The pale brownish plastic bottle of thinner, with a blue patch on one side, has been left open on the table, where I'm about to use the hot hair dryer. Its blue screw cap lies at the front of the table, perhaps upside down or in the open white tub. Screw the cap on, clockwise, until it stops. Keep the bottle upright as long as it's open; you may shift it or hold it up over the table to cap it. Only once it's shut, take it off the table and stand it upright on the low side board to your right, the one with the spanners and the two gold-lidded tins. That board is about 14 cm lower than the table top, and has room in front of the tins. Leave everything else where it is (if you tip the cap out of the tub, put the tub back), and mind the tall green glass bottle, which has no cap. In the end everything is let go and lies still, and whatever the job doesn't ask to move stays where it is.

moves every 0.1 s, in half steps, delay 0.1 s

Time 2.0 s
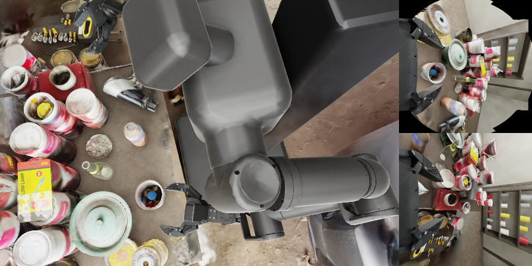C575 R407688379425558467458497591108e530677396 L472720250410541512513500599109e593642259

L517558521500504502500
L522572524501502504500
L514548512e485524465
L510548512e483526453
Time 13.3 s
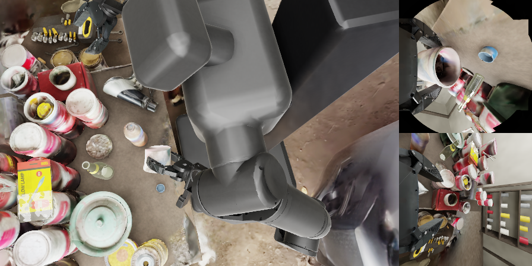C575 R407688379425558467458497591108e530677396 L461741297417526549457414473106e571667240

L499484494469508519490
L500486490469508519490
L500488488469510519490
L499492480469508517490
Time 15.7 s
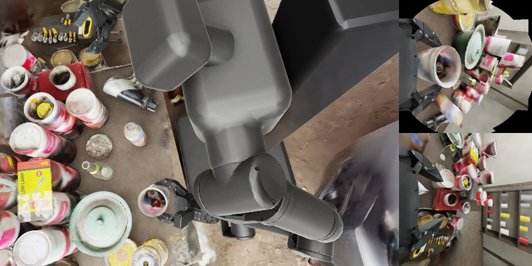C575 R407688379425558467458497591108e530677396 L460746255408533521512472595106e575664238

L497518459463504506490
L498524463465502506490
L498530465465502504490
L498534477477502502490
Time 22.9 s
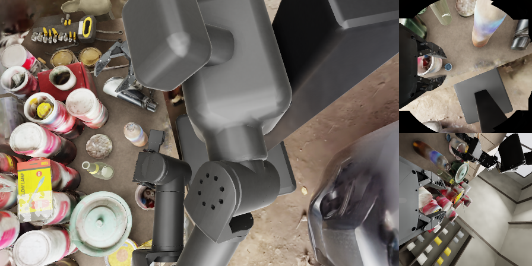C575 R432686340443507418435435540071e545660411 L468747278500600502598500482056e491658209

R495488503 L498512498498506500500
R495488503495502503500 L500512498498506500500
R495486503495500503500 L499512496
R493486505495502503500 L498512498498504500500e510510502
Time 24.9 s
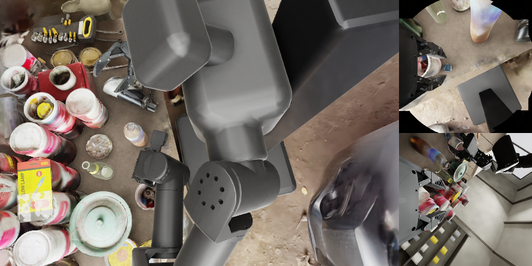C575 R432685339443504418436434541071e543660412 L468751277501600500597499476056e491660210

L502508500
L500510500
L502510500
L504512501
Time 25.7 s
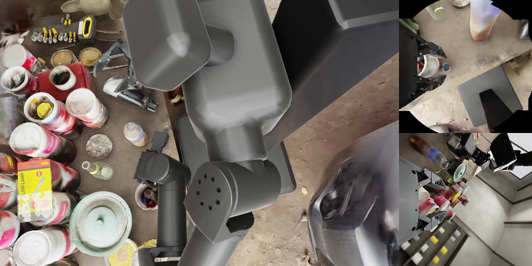C575 R432685339443504418436434541071e543660412 L469755277501600500597499476056e495662210

L500510500
L502508500
L502510502
L504512503
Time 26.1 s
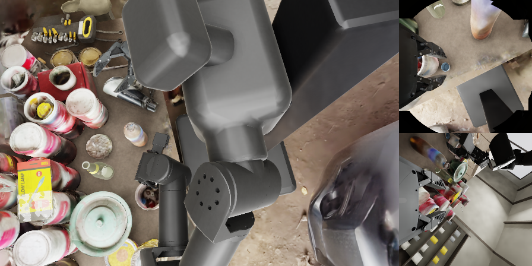C575 R432685339443504418436434541071e543660412 L469756277500600499597499476056e495663211

L502508502
L502508502
L502510502e514510502
L502512502e515512505
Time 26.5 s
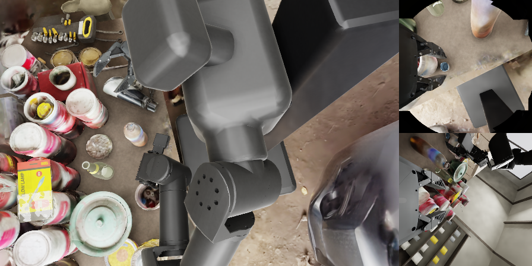C575 R432685339443504418436434541071e543660412 L469758277500600500597500476056e497664211

L504510501
L500508500
L500510502
L500512502
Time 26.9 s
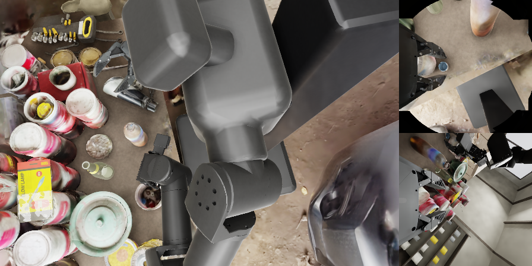C575 R432685339443504418436434541071e543660412 L469760276500600499597499476056e498665211

L502508502
L502508502
L502510502
L502510502
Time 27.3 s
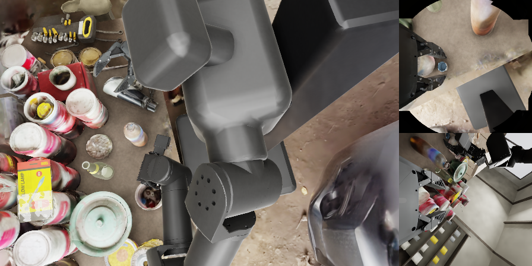C575 R432685339443504418436434541071e543660412 L469762276500600499597499476056e499665212

L502508502
L500500500
L500500500
L502500500
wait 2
L506492503500500500486
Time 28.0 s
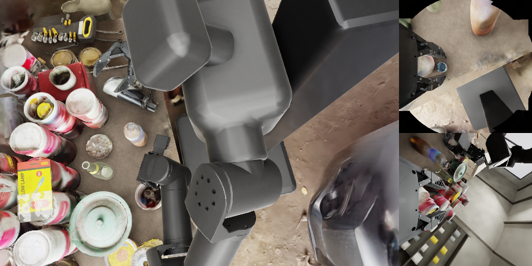C575 R432685339443504418436434541071e543660412 L468762277500600500597500476056e499666212

L507486507500500500486
L505490507502500500460
L499496504502500500460
L500498502500500500465
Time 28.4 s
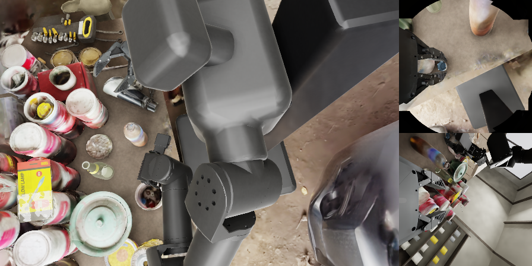C575 R432685339443504418436434541071e543660412 L469761277500600500597500476031e498665212

L500498502500500500470
L500498502500500500470
L500498502500500502470
hold
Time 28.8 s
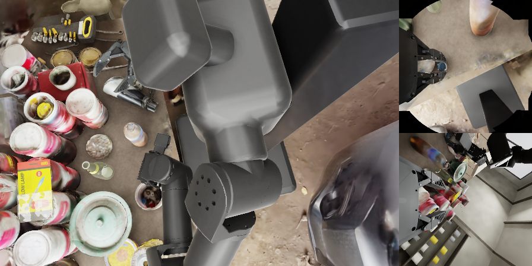C575 R432685339443504418436434541071e543660412 L469760277500600499597500477031e498665212

hold
R505500497502498502500 L500484502
R507498493501496506500 L498468502
R512500488502492511500 L497446504506500499490
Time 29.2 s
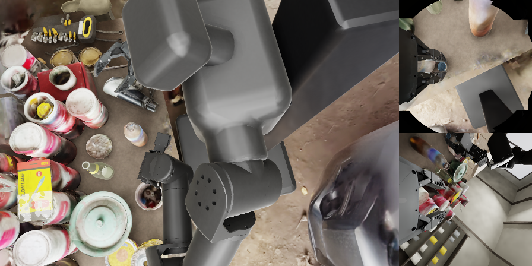C575 R433684339445503417438432539071e542661412 L470756278500600500597500476031e498664210

R517502484504488515500 L496432501512498500490
R512500488502490511500 L494452501508498501490
R512500488502490511495 L495458505516496501490
R521500481502486514495 L496450510529494499490e563476451
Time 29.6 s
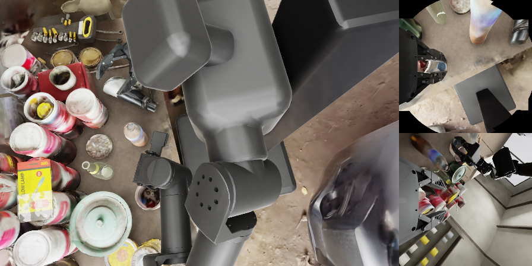C575 R436684336451500413441427533070e539663412 L469747279501600509597501477031e501659205

R524502479503484519495 L491444507535492500490e578466446
R522502479503484519500 L491446507536490500490
R520500479503484519500 L489448506536490500490
R522500479503484519500 L487448504535490500490
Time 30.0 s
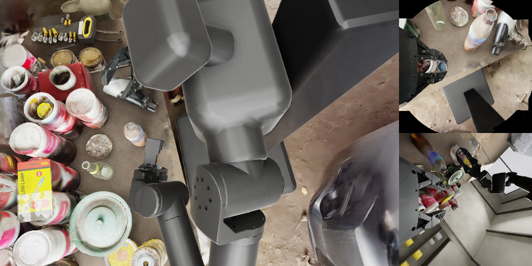C575 R442684332463496407449417524066e533666412 L468734282501592539599506484031e515651195

R521500481503484519500 L487450504535490500490
R521500481503484519500 L487450504535492500490
R520498479503484519500 L490454500535492500490
R520498479503484519500 L488454498535490500490
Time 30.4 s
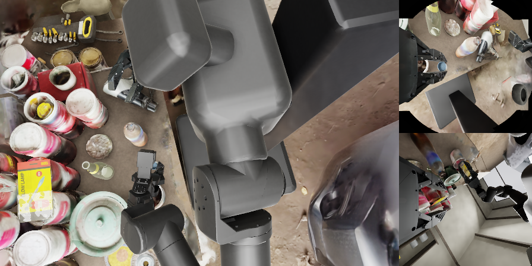C575 R447684328475494403458410516066e528669411 L466723285499578563599508492031e522641189

R522498479503484519495 L490456498533490497490
R522498479503484519495 L490456500533492497490
R520498479503484519495 L491456503535492498490
R520498479503486519500e470502507 L492458501535490500490
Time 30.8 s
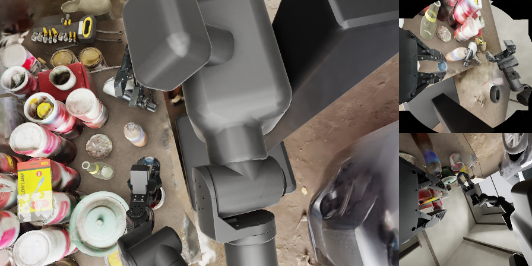C575 R452684324486494401468406510062e523672410 L464713287496561579600508498031e525636187

R518498475501486518500e470500511 L494458501533490497490
R522500467503482519500 L495458503533492497490
R518500454503482521500 L493458505535492498490
R511500447503484521500 L493460505535492498490
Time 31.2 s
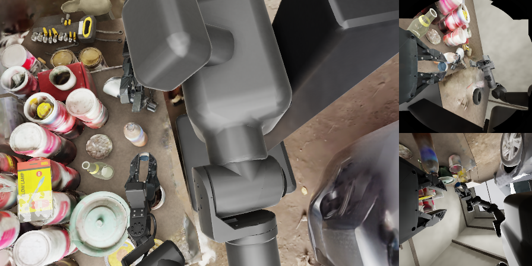C575 R456686317500496400481402504061e516673409 L462700289490535593599507508031e527636187

R509498443501484518494e458506499 L497462506533494497490
R509498447501486516494e456498511 L499466506529494497490
R510504461504488513495 L499478506521496497490e511524510
R507500469500490510500 L501484504517496497490e511524510
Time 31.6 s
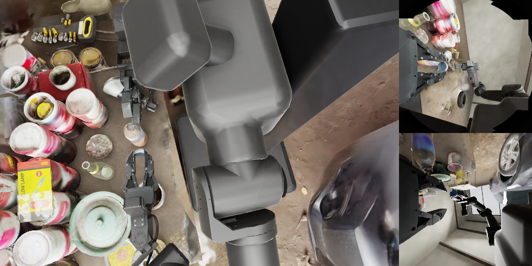C575 R457686309508498400490400501056e510675409 L461694290488518598599504512031e528639188

R504500472500492510500e472494510 L497482504517496497490
R504500474501494508500e472488520 L500486502514498498490
R507504479503494507500 L498488502510498500490
R507500483501494504500 L500492502508498499490
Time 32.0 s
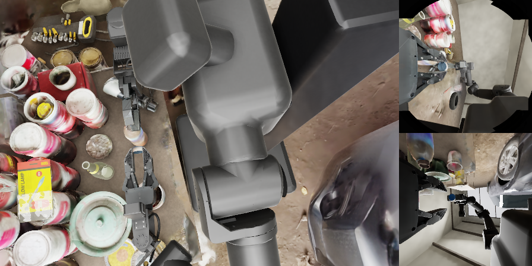C575 R458687304513499401496400500056e505674410 L460689291485507599599502515031e529643190

R502500486 L502496502506498499490
R502500488499498504500e481490515 L502498502505498497490
R504502488499496504500e481486519 L502496502507498497490
R506504489501494504500 L502494502506500499490
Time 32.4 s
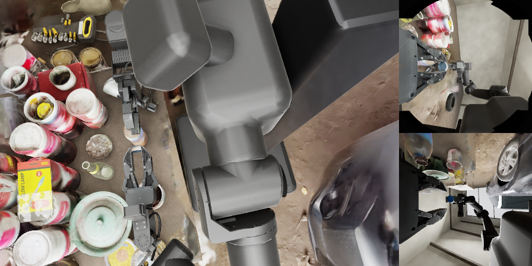C575 R458687302515499401498400500056e503674410 L460687291484503599599501516031e530644190

R502502486501496504500 L502496502506500499490
R499500492
R501500496 L502504500
L504504501
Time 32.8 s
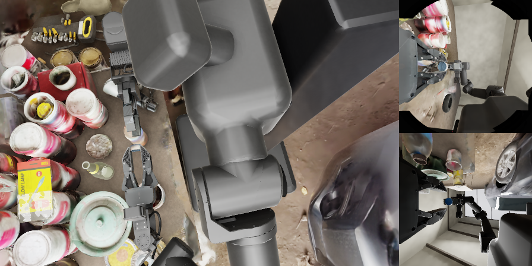C575 R458687301517500401500400500056e500674410 L460687291484500599599501516031e530645191

L504504501
L502504500
L502504500
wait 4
R502500486500500500493
R506500473500500500493
R509498467500500500494
R507498471
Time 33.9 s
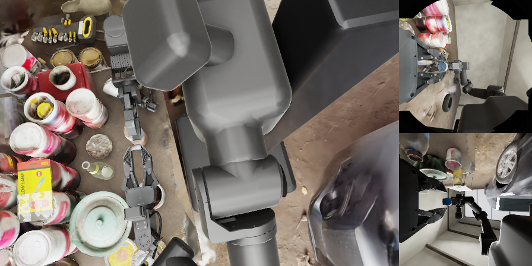C575 R460687296516501401500400499050e501674409 L460687291484500599599500516031e530645191

R506496477
R503496482e496500499
R502498486e496500501
R503500492
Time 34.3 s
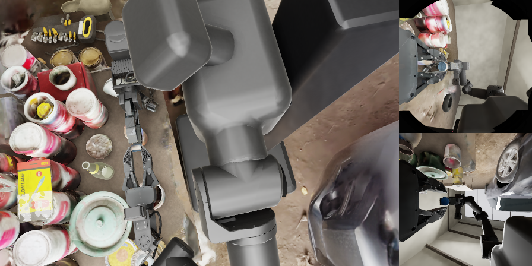C575 R460687292516501401500400499049e501676407 L460687291484500599599500516031e530645191

R501500492
R502500488
R502500486
R502500490
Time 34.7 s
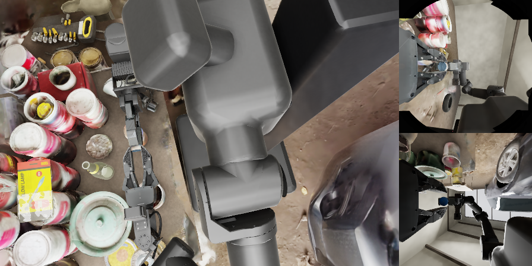C575 R461687290516501401500400499049e500676406 L460687291484500599599500516031e530645191

R501500496
hold
R498500500500500500460
R498500500500500500460
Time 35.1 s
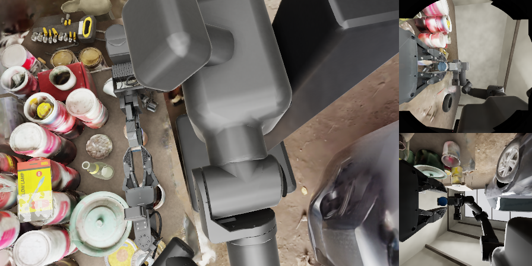C575 R461687290516500401500400500040e500676406 L460687291484500599599500516031e530645191

R500500500500500500460
R500498500498500500469
R500498500498500500469
R500498500500500500469
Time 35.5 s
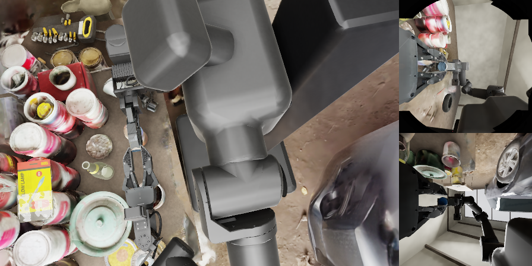C575 R461687290516501401500400499031e500676406 L460687291484500599599500516031e530645191

hold
hold
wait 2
L500500500500500500520
L500500500500500500520
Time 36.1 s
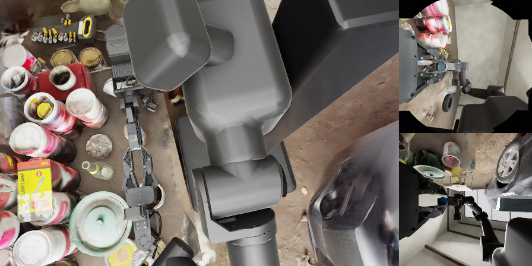C575 R461687289516500401500400500031e500676406 L460687291484500599599500516038e530645191

L500500500500500500517
R498504500 L500498500500500500507
R498504500
hold
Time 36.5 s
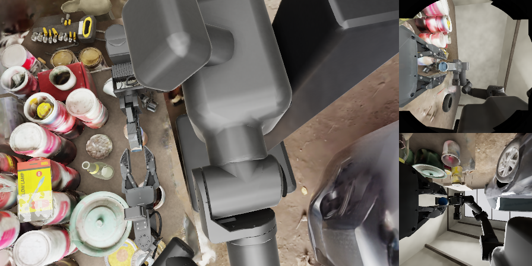C575 R461687289517500401500400500031e500676406 L460687291484500599599500516049e530645191

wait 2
R499502504 L503500482500500500510
R498502510 L505500466500500500510
R497502516499496504490 L508512453496494499515
R497502520501492508490 L509520447494490497510
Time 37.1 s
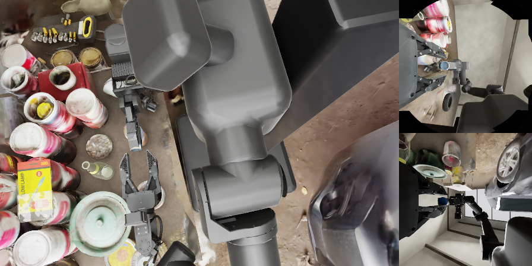C575 R461687291518500402502400500031e497676406 L462688285482501598598500518062e531642189

R493500517501484516490 L508542475489480494513
R493498515502478523490 L505558505485472492509
R492496511504476527490 L514562529487472490513
R494498509504474527490e421470512 L511562534485470490509
